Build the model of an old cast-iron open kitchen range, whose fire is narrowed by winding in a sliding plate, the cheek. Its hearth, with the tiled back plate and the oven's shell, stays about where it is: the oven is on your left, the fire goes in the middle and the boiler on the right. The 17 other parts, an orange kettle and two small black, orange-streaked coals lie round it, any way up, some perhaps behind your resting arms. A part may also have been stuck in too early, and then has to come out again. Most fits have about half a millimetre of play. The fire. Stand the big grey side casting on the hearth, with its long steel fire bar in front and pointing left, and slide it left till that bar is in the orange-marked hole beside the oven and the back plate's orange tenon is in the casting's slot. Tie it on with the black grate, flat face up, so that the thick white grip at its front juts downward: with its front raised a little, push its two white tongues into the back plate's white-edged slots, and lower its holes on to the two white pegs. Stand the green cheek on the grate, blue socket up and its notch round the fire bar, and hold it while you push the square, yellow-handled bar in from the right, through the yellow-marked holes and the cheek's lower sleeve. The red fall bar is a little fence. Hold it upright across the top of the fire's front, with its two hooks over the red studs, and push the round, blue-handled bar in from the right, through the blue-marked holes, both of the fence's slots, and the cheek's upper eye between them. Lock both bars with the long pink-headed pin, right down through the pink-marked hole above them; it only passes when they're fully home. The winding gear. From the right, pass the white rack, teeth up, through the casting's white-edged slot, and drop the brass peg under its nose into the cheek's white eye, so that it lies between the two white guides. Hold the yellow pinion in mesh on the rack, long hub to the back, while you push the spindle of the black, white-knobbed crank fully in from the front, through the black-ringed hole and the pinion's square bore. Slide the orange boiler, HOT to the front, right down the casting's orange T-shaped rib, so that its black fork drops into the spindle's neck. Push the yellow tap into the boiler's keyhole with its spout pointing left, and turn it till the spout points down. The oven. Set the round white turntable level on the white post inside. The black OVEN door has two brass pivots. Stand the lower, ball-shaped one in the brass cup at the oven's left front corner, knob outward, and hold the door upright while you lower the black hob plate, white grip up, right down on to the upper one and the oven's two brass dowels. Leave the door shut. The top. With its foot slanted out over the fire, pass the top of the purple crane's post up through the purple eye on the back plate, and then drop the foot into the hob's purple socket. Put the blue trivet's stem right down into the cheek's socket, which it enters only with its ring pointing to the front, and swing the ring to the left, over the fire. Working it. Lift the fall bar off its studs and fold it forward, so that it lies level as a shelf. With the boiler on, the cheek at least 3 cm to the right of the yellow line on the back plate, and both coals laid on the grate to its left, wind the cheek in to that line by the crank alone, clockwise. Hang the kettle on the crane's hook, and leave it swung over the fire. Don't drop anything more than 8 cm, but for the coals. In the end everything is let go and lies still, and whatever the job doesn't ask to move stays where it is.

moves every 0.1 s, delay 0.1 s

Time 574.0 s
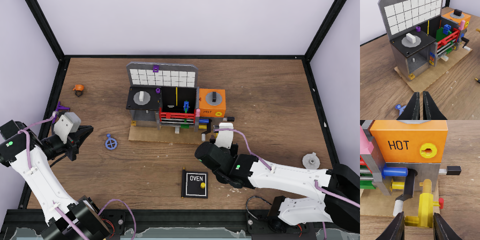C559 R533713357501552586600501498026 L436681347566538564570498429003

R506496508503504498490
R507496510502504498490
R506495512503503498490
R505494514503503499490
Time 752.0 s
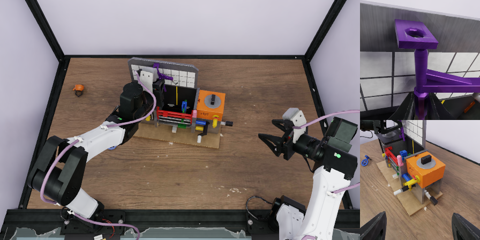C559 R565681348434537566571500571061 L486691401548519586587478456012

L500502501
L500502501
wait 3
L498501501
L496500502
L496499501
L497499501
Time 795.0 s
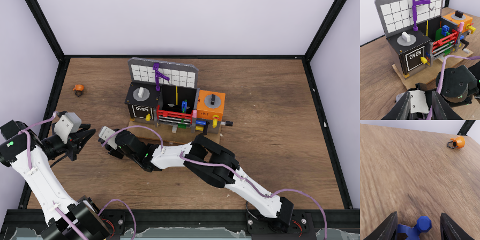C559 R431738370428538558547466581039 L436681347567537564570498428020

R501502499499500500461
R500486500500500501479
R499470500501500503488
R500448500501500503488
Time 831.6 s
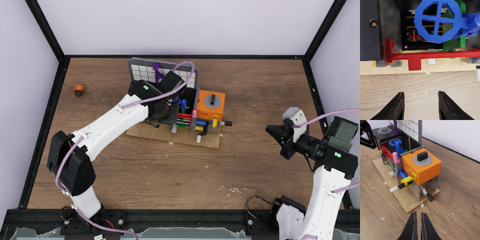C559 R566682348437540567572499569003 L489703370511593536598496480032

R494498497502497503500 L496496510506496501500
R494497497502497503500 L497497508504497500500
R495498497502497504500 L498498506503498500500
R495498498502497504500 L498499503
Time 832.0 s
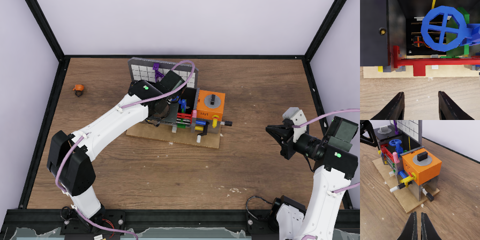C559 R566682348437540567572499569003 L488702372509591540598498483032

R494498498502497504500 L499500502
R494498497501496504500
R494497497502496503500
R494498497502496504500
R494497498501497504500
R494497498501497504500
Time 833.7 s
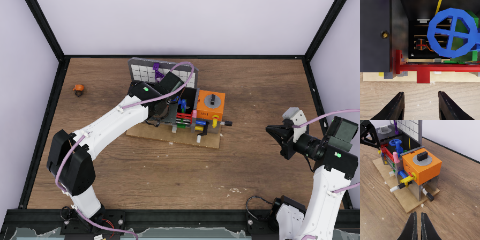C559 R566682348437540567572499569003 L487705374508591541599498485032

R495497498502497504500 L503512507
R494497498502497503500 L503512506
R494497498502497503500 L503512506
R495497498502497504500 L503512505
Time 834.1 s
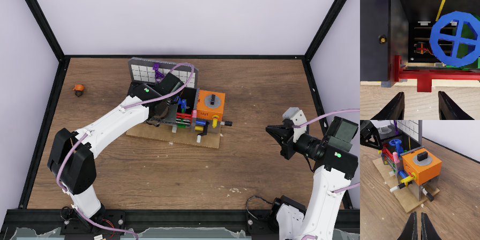C559 R566682348437540567572499569003 L487707376509590542599497486032

R495497498502497504500 L503512505
R495497498502497504500 L503512504499503501500
R494497498502497504500 L502510503499503501500
R494497498502497503500 L502508502499503501500
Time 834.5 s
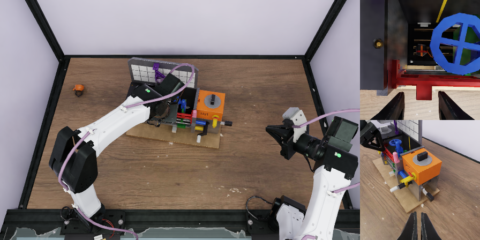C559 R566682348437540567572499569003 L488709377509590542599497486032

R494498498502497504500 L502506502499503501500
R495497498502497504500 L502506501499503501500
R495497498502497504500 L502506501499503501500
R494497498502497504500 L502506500498503501500
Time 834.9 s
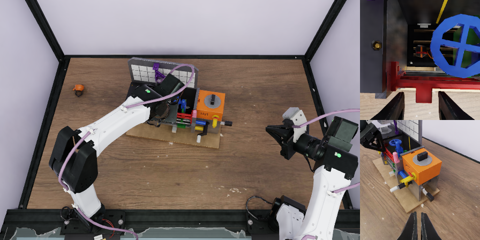C559 R566682348437540567572499569003 L488710378509590543599497486032

R494497498502497504500 L502505501498503501500
R494497498502497504500 L502505501498503502500
R495497498502497503500 L502505500498503501500
R495498498502497504500 L502504500499503501500
R495498498501497503500 L502503500499503501500
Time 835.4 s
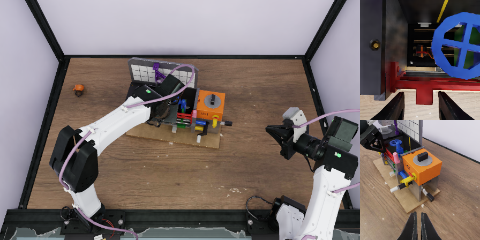C559 R566682348437540566572499569003 L488710378508590543599497486032

R495498498501497503500 L502503500499503501500
R496499498501497503500 L502503500499503501500
R496499498501497503500 L502503500499503501500
R496499498501497503500 L502503500499503501500
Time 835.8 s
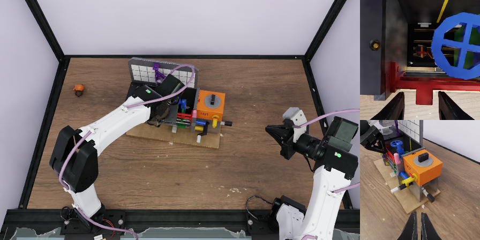C559 R566681348436539566572499570003 L488710378509590543599497486032

R496499498501498503500 L502503500499503501500
R496499498501498502500 L502503500
R496499498501498502500 L502502500
R496499498501498502500 L502501500
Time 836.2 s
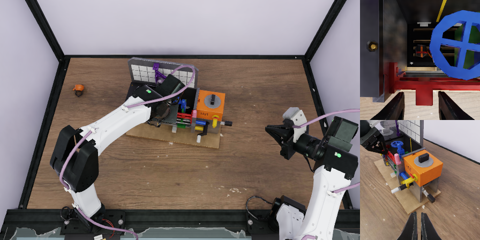C559 R566681348436539566572499570003 L488711378508590542599498484032

R497499498501498502500
R497499498501498502500
R496499498501498502500
R496499498501498502500
R496499498501498502500
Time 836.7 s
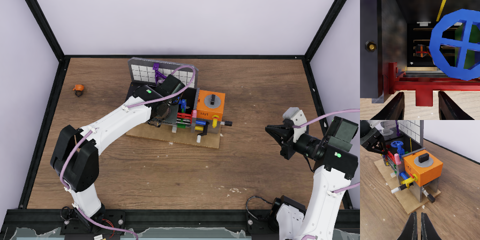C559 R566681348436539566572499570003 L488711378508590542599499484032

R497499498501498502500
R497499498501498502500
R496499498501498502500
R496499498501498502500
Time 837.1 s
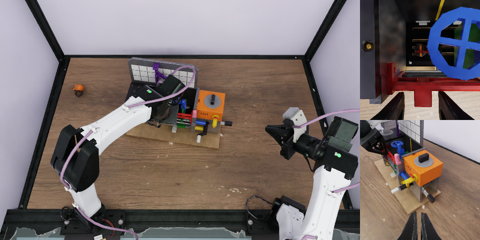C559 R566681348436539566572499570003 L488712378508591541599498483032

R496499498501498502500
R497499498501498502500
R497499498501498502500
R496499498501498502500
R496499498501498502500
R496499498501498502500
R497499498501498502500
R497499498501498502500
R496499498501498502500
R496499498501498502500
R496499498501498502500
R497499498501498502500
R497499498501498502500
R496499498501498502500
R496499498501498502500
R496499498501498502500
R497500498501498502500
R497499498501498502500
R496499498501498502500
R496499498501498502500
R496499498501498502500
R497499498501498502500
R497499498501498502500
R496499498501498502500
R496499498501498502500
R496499498501498502500
R497500498501498502500 L499500500500500500478
R497499498501498502500 L499500500500500500478
R496499498501498502500 L500498500500500499486
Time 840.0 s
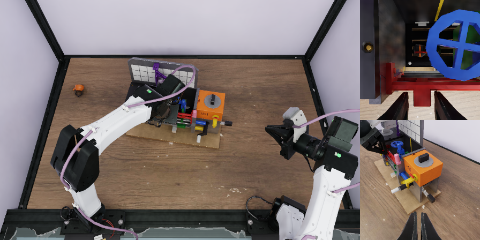C559 R566681348436539566572499570003 L488711378509591541599498483020

R496499498501498502500 L499497500500500499495
R496499498501498502500 L499496500500500498495
R497499498501498502500 L499494500500500497495
R497500498501498502500 L499493499500500497505
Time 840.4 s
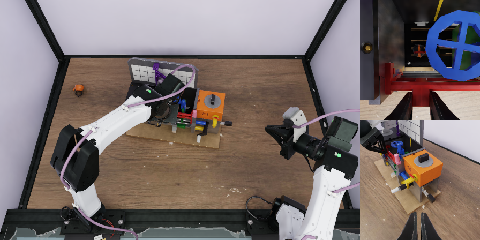C559 R566681348436539566572499570003 L488711378510591541599497483016

R496499498501498502500 L499493499500500497500
R496499498501498502500 L499493499
R496499498501498502500 L499493499
R497499498501498502500 L499493499
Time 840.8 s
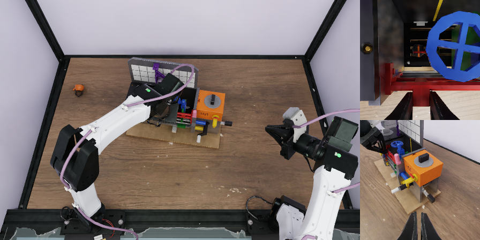C559 R566681348436539566572499570003 L488711378511591540598496483016

R497499498501498502500 L499493499
R496499498501498502500 L499493499
R496499498501498502500 L499493499
R496500498501498502500 L499493499
R497500498501498502500 L499493499
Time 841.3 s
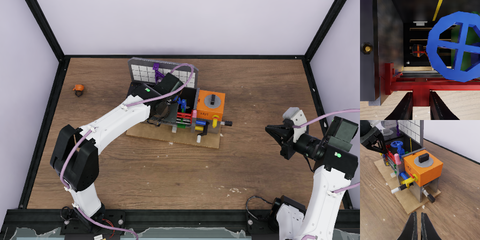C559 R566681348436539566572499570003 L488711378512591540598495483016

R497499498501498502500 L499494499
R496499498501498502500 L499495500
R496499498501498502500 L499497500
R496499498501498502500 L499498500
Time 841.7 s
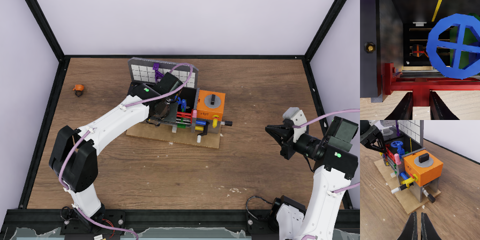C559 R566681348436539566572499570003 L488710378512591540598494483016

R496499498501498502500 L499498500
R497499498501498502500 L499498500
R497499498501498502500 L499498500
R496499498501498502500
R496500498501498502500
R496499498501498502500
R497499498501498502500
R497499498501498502500
R496499498501498502500
R496499498501498502500
R496499498501498502500
R497499498501498502500
R497500498501498502500
R496499498501498502500 L499500499505500499500
R496499498501498502500 L499501497510500499500
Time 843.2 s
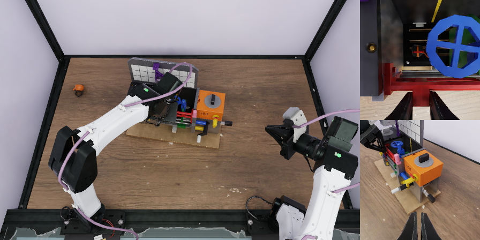C559 R566681348436539566572499570003 L488709378513590541598494483016

R496499498501498502500 L499502495515500498500
R497500498501498502500 L498502495517499498500
R497500498501498502500 L497503495519498499500
R496499498501498502500 L497504495520498499500
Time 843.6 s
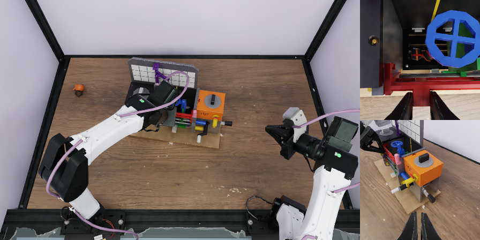C559 R566681348436539566572499570003 L488710376517584552598492481016

R496499498501498502500 L497504497517497500500
R496499498501498502500 L497505498517497501500
R497500498501498502500 L497506498518496502500
R497499498501498502500 L497507499517496502500
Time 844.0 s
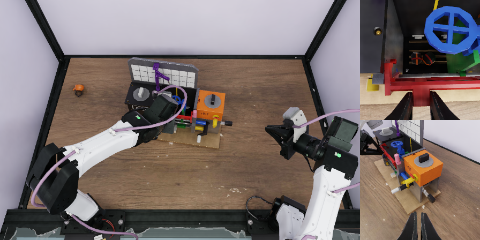C559 R566681348436539566572499570003 L488710374519574565598493480016

R496499498501498502500 L497505500512496503500
R496499498501498502500 L497504502507497503500
R496499498501498502500 L497504502505497503500
R497499498501498502500 L497504502505497503500
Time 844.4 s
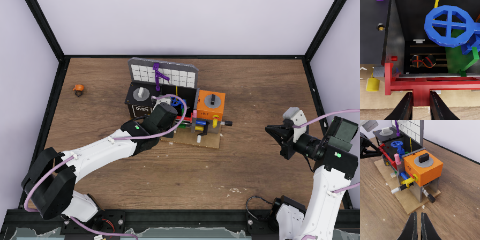C559 R566681348436539566572499570003 L488711374519568571598493480016

R497499498501498502500 L497504502505497503500
R496499498501498502500 L497504503504497503500
R496499498501498502500 L497504503504497503500
R496500498501498502500 L497504503504497503500
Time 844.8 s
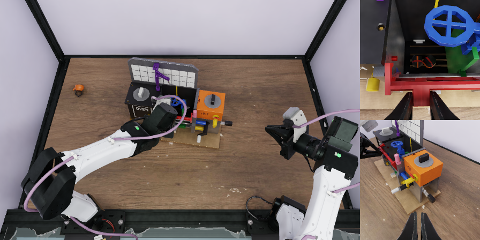C559 R566681348436539566572499570003 L488711374519568571598493480016

R497499498501498502500 L497504503504497503500
R497499498501498502500 L497504503504497503500
R496499498501498502500 L497504503504497503500
R496499498501498502500 L497504503504498503500
R496499498501498502500 L497503503503498502500
R497500498501498502500 L498503503502498502500
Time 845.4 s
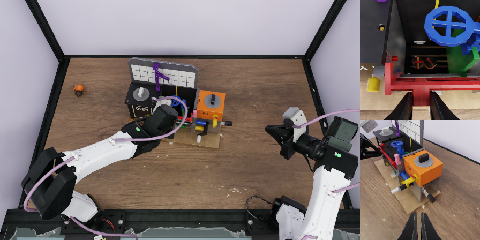C559 R566681348436539566572499570003 L488711373518566573598495481016

R497499498501498502500 L498503502
R496500498501498502500 L498503502
R496500498501498502500 L498503503
R496500498501498502500 L498503503
R497499498501498502500 L498503503
R497500498501498502500 L498503503
R496500498501498502500 L498503503
R496500498501498502500 L498503503
R497499498501498502500 L498503502
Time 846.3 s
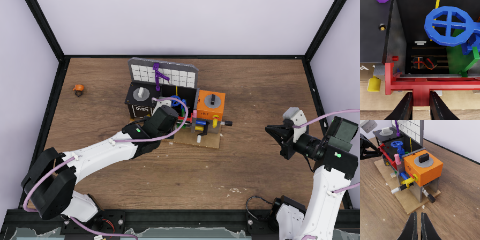C559 R566681348436539566572499570003 L488711373517566574598495481016

R497500498501498502500 L499503502
R496500498501498502500 L499503502
R496500498501498502500 L499503502
R496499498501498502500 L500503502
R497500498501498502500 L499506500507499501500
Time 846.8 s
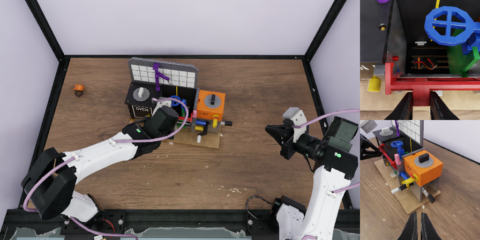C559 R566681348436539566572499570003 L488711373517565574598496482016

R497500499501498502500 L499508499514499501500
R496500498501498502500 L498509497520499499500
R496500498501498502500 L497506497523499498500
R496500498501498502500 L497506497523499498500
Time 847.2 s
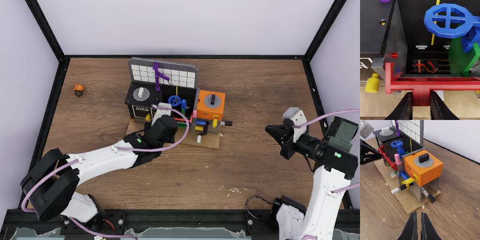C559 R566681348436539566572499570003 L488713373517554583598497482016

R497500499501498502500 L498506497523500498500
R497500499501498502500 L498504499516499500500
R497500499501498502500 L498505501516499500500
R497500498501498502500 L499506500517499500500
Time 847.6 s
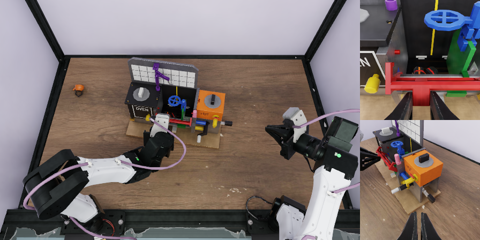C559 R566681348436539566572499570003 L487715371518535592598497482016

R496500498501498502500 L499506500515500499500
R497500499501498502500 L499506500516500499500
R497500499500498502500 L499506500517500499500
R497500499501498502500 L499505500515500499500
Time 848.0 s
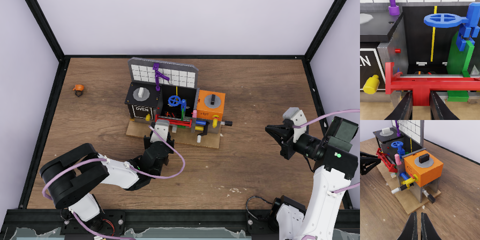C559 R566681348436539566571499570003 L487717371518519596598497482016

R497500499501498502500 L499502500510500500500
R497500499500498502500 L499499499505501501500
R497500499 L499499499503501502500
R497500499
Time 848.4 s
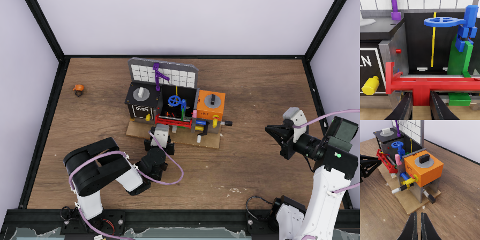C559 R566681348436538566571499570003 L487717371518510598598498482016

R497500499
R497500499
R498500499
R498501499
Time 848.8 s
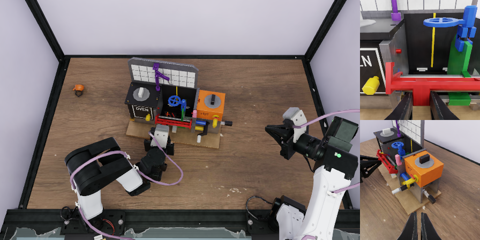C559 R566681348435538566571499570003 L487717370519509598598499481016

R498501499
R498501499
R498501499
R498501499
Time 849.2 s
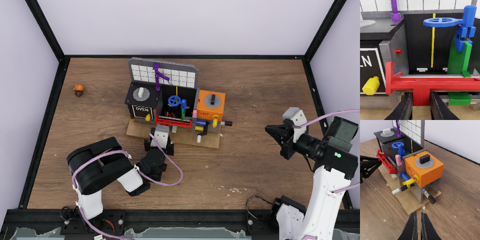C559 R566681348435538566571499570003 L487717370519508598598499481016

R498501499
R498501499
R498501499
R498501499
R498501499
R499501499
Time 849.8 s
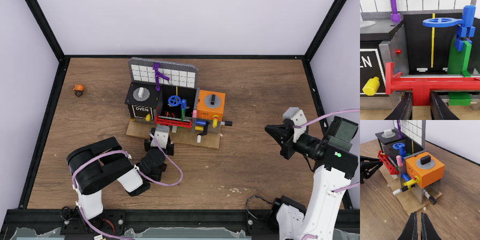C559 R565681348434537566571499571003 L487717370519508598598500481016

R499502499
R499502499
R499502499
R499502499
R500502499
R499502499
R499502499
R497503500500502499536 L510504497498506499529
R496504501501504498536 L521507492497512498529
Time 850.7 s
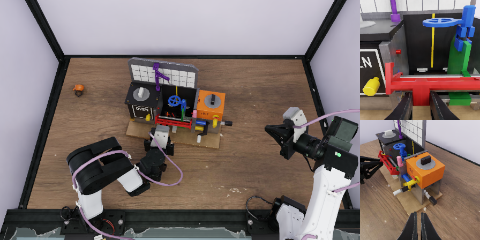C559 R565681348434537565570499571009 L487717370518508598598500482020

R491508502500507498523 L522508491497513498521
R489512504499510498500 L523510489496512500500
R488513506498515499500 L518507486496510500500
R490513510498519500500 L515505482496508500500
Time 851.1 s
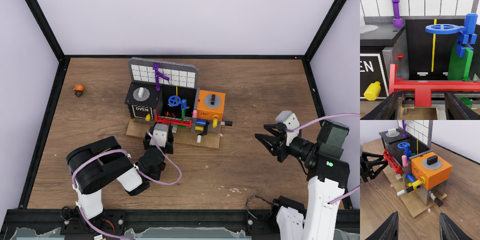C559 R560683346434537565570498572038 L487716371519506598598498481044

R494513513497521501500 L505505469495508500500
R498512516497523501500 L497504457495507501500
R501510517498525501500 L474509468491508501500
R501509517499525501500 L455513486488507502500
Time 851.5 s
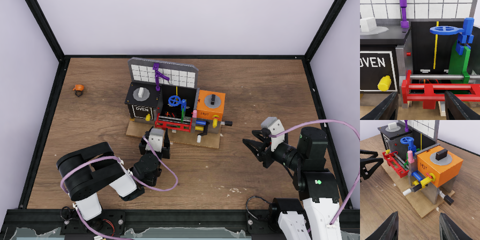C559 R552688344438541567574501567038 L483714364520506598598497480044

R501509517500525501500 L443517502487506504500
R502507519501526501500 L446520505485507506500
R502506519502527502500 L461526502484512507512
R501505519502528502500 L470530500482515508512
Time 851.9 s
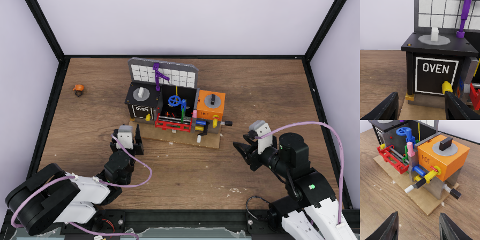C559 R546694344445545570580503561038 L456709367508505600600493493047

R498508519502529502500 L478530501481518508508
R496509519502530502500 L484529503481520507500
R491507519503532504500 L487530503480521505500
R488502520504534506500 L489528504481522503500
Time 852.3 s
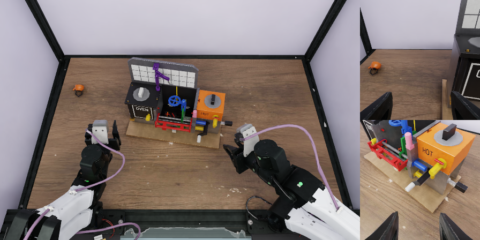C559 R540700344455551574586503551038 L436709369501511599600498499056

R485505519505536506500 L488521506482522500500
R483505518505537506500 L485514508485522498500
R480499517507537508500 L477511510485521497500
R477495517509536510500 L470510512486521496500
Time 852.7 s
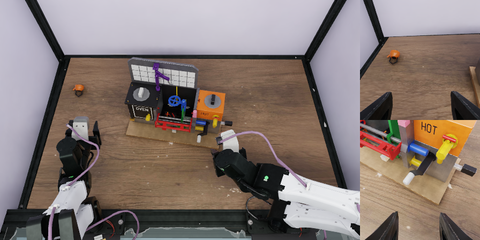C559 R531711345476559577595497532038 L418713371499524597600502500056

R478496515509534510500 L472509520488521495500
R479498512509532509500 L477510529491522494500
R479502512508531507500 L493515547494521493500
R479507512508529504500 L503517561497519493500
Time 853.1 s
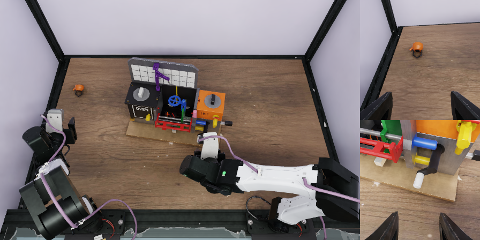C559 R520718347495561579600499507038 L397715378500535594600502499056

R493511520508523503500 L507517573500516494500
R508512527508516502500 L506513581503514495500
R516505528509510501500 L506508576504512496500
R514499529510507502500 L506507566503510495500
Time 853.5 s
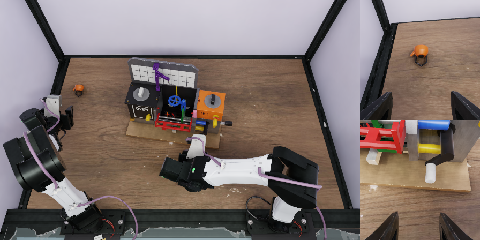C559 R515726350509563577599499489038 L390723398507537592600501491056

R509497521509504499500 L512506549501509494500
R507496515509502497500 L517508538498508492500
R507494511508502497500 L517511524497506493500
R508493509508503497500 L514514515496504494500
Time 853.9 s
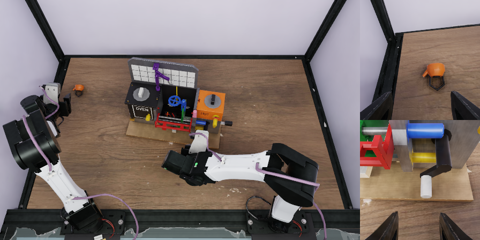C559 R516728354510562578599502486038 L384725412506535594600504491056

R509493508508503497500 L517514509495505494500
R510493508507503497500 L520511508496506493500
R510493508507503497500 L522507508497508493500
R510492507507503497500 L524506509498508493500
